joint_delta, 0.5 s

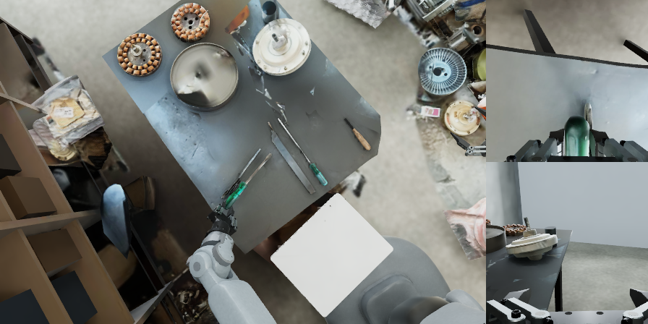R joints -73 47 50 119 46 -34 -10, 540 -333 202, 93 24 -27, 25 -97 1, 101. L joints 128 54 -49 -54 103 11 -46, 674 364 63, 35 -34 -87, 92 28 26, 25. Camera 684 300 1266, 7 -4 -100, -51 -86 0

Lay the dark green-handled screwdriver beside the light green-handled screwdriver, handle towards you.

L485483513442516499541475
